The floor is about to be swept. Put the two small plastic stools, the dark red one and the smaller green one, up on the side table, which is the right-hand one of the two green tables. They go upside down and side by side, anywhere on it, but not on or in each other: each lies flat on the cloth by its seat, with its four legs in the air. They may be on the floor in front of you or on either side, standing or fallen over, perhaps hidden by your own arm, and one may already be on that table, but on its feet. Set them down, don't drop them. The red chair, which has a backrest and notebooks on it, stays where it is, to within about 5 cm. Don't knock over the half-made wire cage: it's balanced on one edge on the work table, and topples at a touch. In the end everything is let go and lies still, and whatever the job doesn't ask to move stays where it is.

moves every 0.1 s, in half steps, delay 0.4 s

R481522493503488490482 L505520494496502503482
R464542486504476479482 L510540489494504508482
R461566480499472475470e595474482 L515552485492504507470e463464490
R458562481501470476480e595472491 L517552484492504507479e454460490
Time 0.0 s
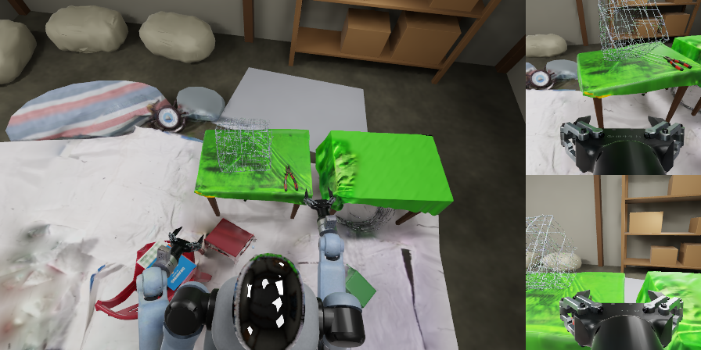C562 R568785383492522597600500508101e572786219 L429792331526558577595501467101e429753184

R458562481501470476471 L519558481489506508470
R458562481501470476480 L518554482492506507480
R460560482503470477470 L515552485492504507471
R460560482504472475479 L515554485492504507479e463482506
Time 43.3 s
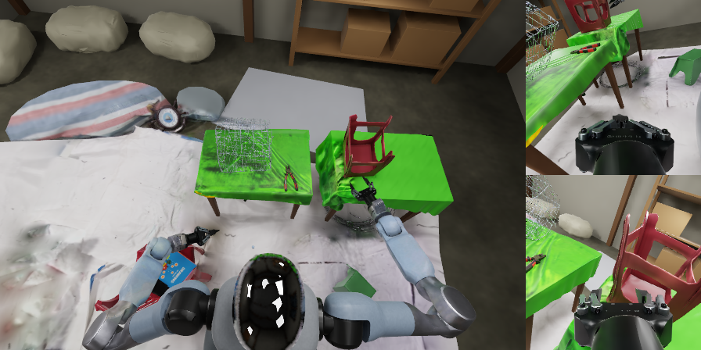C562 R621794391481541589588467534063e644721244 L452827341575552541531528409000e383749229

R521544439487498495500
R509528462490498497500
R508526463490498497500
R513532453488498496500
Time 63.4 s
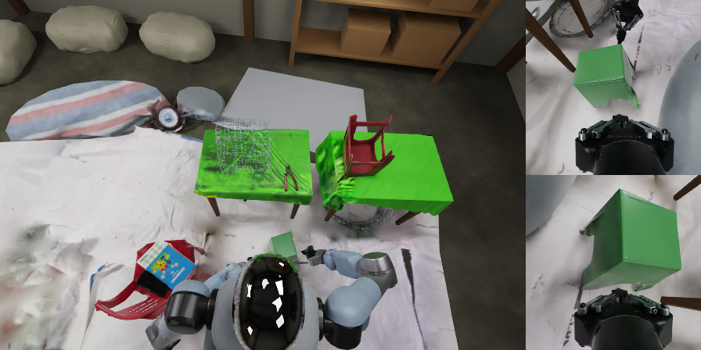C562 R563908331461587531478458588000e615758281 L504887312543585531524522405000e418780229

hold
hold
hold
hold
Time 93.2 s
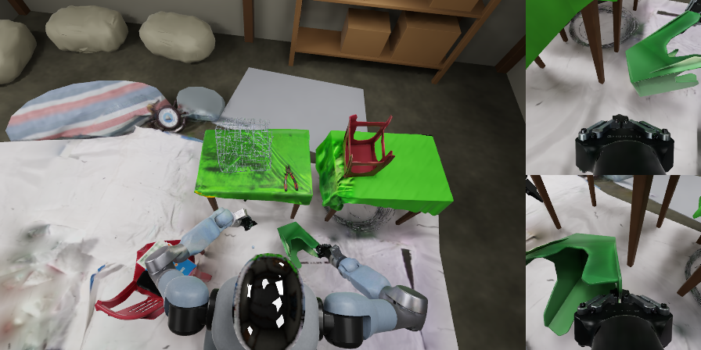C562 R584875336467576556581492558005e634745247 L498872362554583515527501404000e408770286

R530406464508484468495
R530404464509482469495
R531406462508484471495
R535408462508484468495
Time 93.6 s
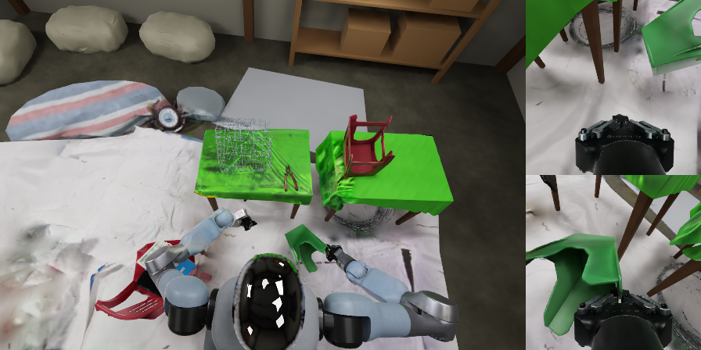C562 R591858330478579557571473565005e642727242 L498872362554583515527501404000e408770286

R535408464508484468495
R535406464508484468495
R536406465509484466495
R537408463509484466495
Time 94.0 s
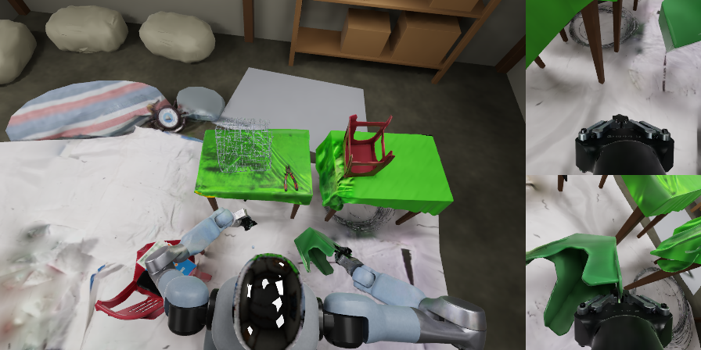C562 R599839324489579561553453570005e645707238 L498872362554583515527501404000e408770286

R539408464508484468495
R543408466508484468495e469386513
R550412477506482467495e460386517
R555420486501480467495
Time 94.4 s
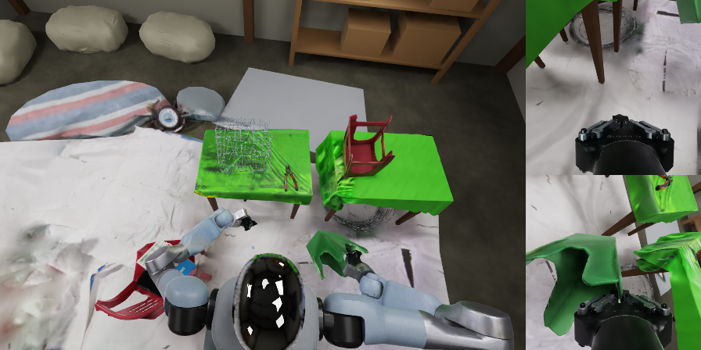C562 R607819317501575566531437571005e643685235 L498872362554583515527501404000e408770286

R569426506496478469495
R575432521492476471495
R577446533491480475495
R575462534489482478495
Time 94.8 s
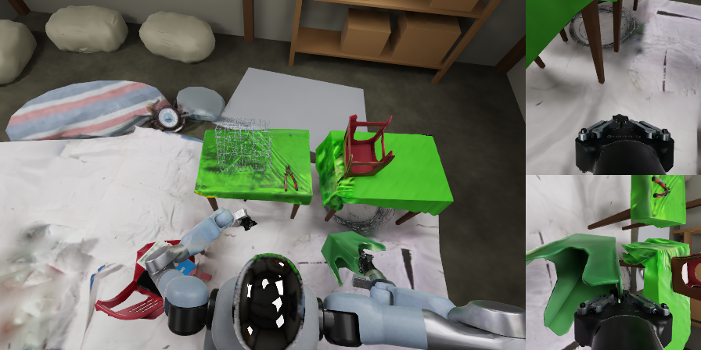C562 R618799313508572569503431572005e634662236 L498872362554583515527500404000e408770286

R567466535491482482495
R572466535492484480495
R573466538490484479495
R570466539490484481495
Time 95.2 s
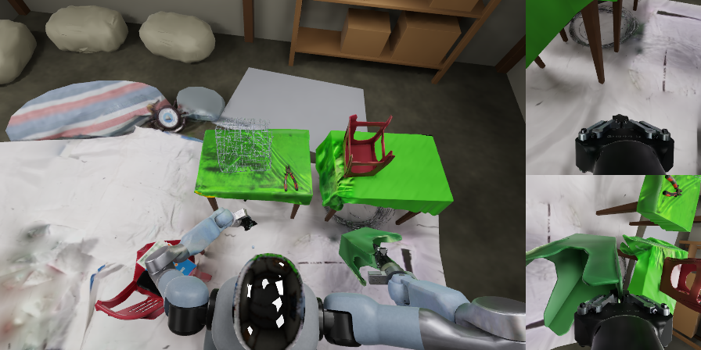C562 R628791317508576565483437576005e627649237 L498872362554583515527500404000e408770286

R572466539490484481495
R575466539490484481495
R573464538490484481495
R575464539490484481495
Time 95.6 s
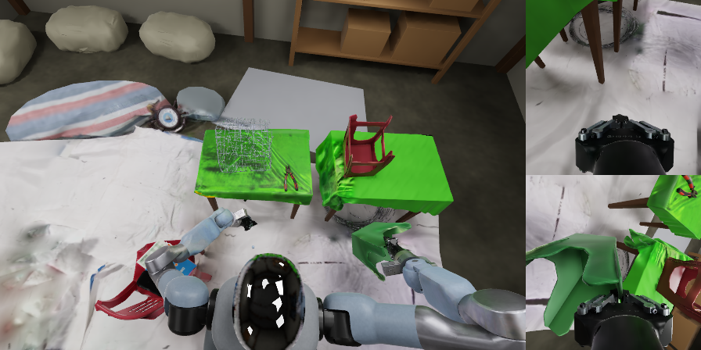C562 R639785324509580560467446577005e623644240 L498872362554583515527500404000e408770286

R574464540490484481495
R575464539491486482495
R574462540491484482496
R575462539490484481496
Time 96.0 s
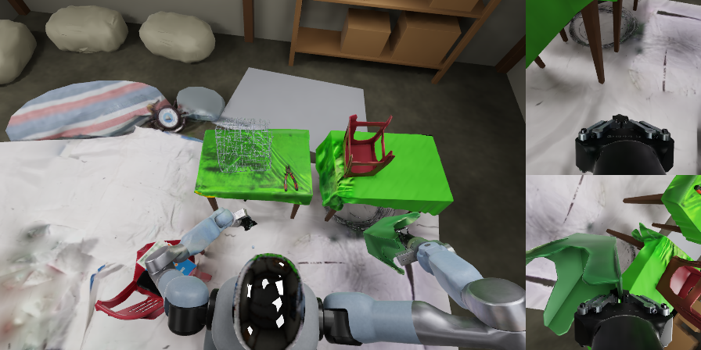C562 R650780330510584553452457576005e621642244 L498872362554583515527500404000e408770286

R574460540490484479496
R574462540490484479496
R574462540490484481496
R572462539491486482496
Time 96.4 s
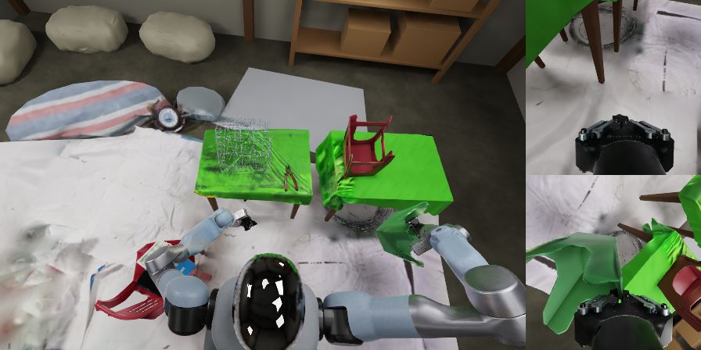C562 R662775337512587547438469572005e620642251 L498872362554583515527500404000e408770286

R569462549491484482496
R564464555490480481496
R558466553493484483496
R546472560494484481496
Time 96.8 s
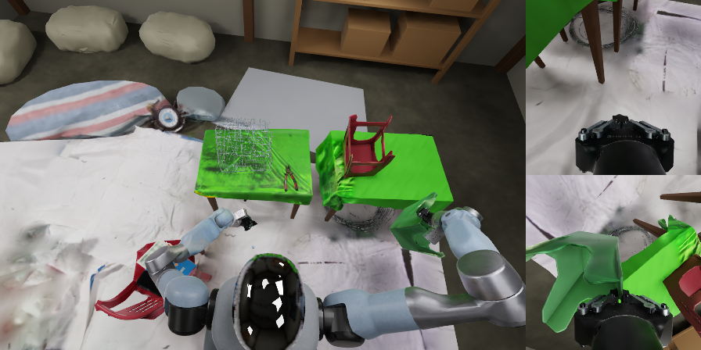C562 R674769344517589542427483566005e620643259 L498872362554583515527500404000e408770286

R537480568493480483496
R528480573494480486496
R521486572497482485496
R508492576497482485496
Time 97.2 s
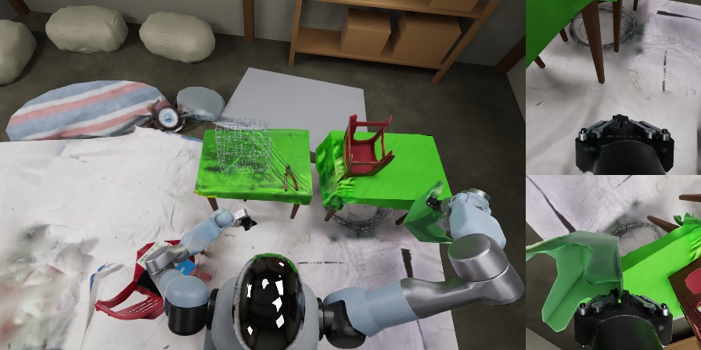C562 R683765353521590537418496557005e619646268 L498872362554583515527500404000e408770286

R499496580496482487496
R504494554498488490496
R502496553500488491496
R500500565498484490496e472524562
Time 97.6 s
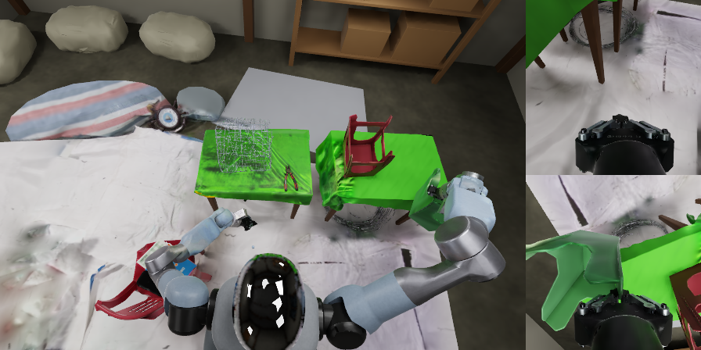C562 R684765366523590536410506544005e618650279 L498872362554583515527500404000e408770286

R491500583497482489496e464530574
R502492557498488490496
R503496551500488491496
R499500563498484490496
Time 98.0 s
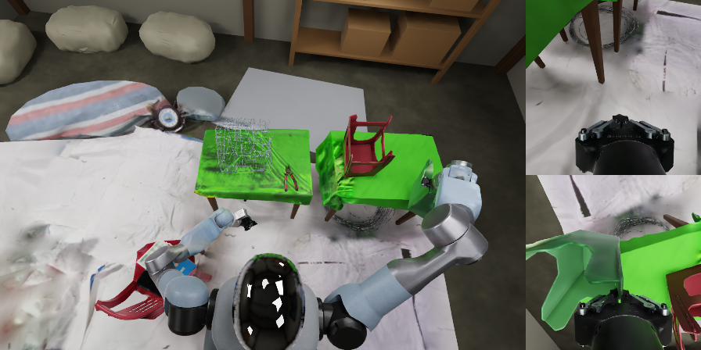C562 R682767377523590536407511534005e615654289 L498872362554583515527500404000e408770286

R489500578498482490496
R496492559500488491496e473528544
R501492546500490491496e474526536
R505494543498490490496
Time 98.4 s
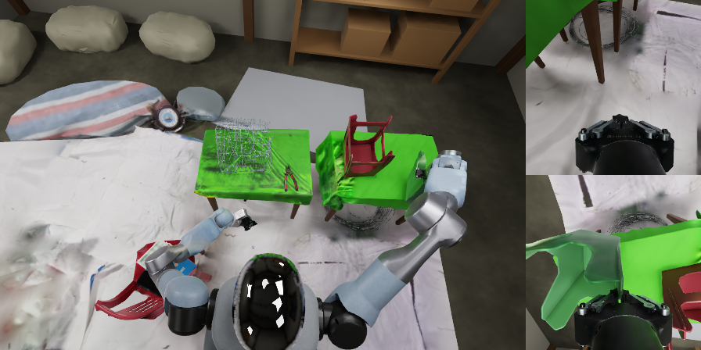C562 R680768390524590536404517523005e610661300 L498872362554583515527500404000e408770286

R500494543500492491496
R500492538501492494496
R500492531500492496496
R504492527501494494496
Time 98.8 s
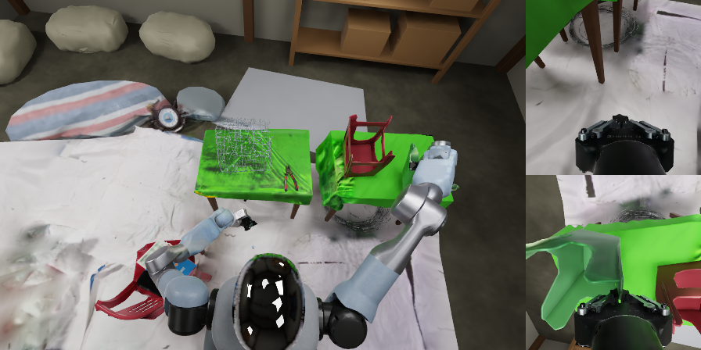C562 R679769398525590536404520517005e607666307 L498872362554583515527500404000e408770286

R502490526503496495496
R501492525502496496496e484514519
R499492524500494496496e483516520
R503492524499494493496
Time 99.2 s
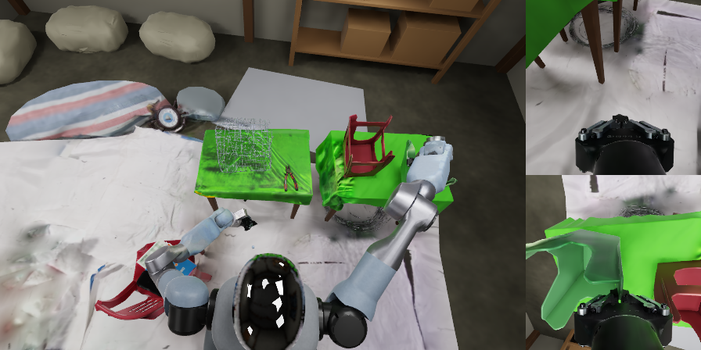C562 R678770403526590536403523513005e605671310 L498872362554583515527500404000e408770286

R504488518503496495496
R503490511
R503490508
R503490508
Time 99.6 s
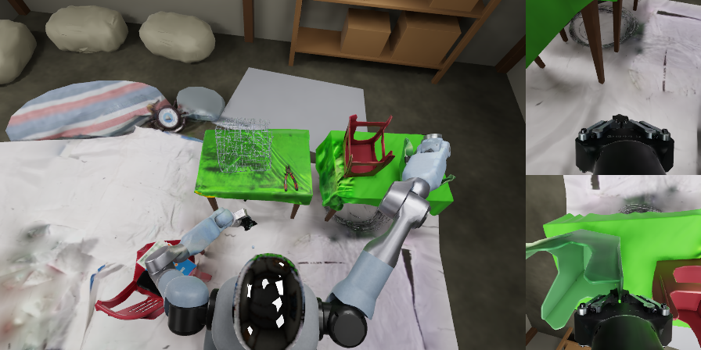C562 R677770406526589536403524510005e604674313 L498872362554583515527500404000e408770286

R503490508
R503490508
R503492508
R502494505
